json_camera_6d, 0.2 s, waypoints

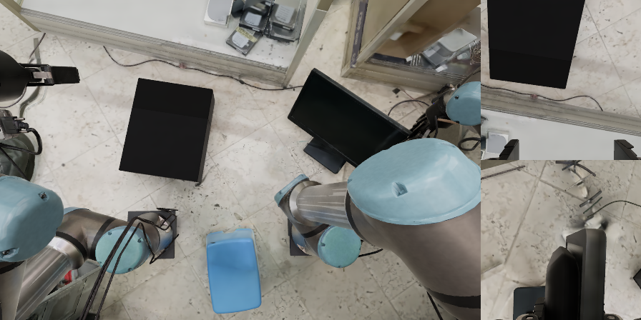R 532 -67 761, -11 43 90, -59 70 -41, 44. L -364 -165 464, -5 -34 94, -100 2 -5, 88. Camera 1056, 3 -13 -99
{"right": {"position": [0.532, -0.067, 0.761], "rotation": [0.800, 0.572, -0.181, -0.590, 0.698, -0.407], "gripper": 0.044}, "left": {"position": [-0.364, -0.165, 0.464], "rotation": [-0.001, 0.941, 0.339, -0.999, 0.017, -0.052], "gripper": 0.088}}

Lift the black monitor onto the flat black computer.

{"right": {"position": [0.542, -0.075, 0.760], "rotation": [0.831, 0.526, -0.181, -0.550, 0.729, -0.408], "gripper": 0.005}, "left": {"position": [-0.364, -0.165, 0.464], "rotation": [-0.001, 0.941, 0.339, -0.999, 0.017, -0.052], "gripper": 0.088}}
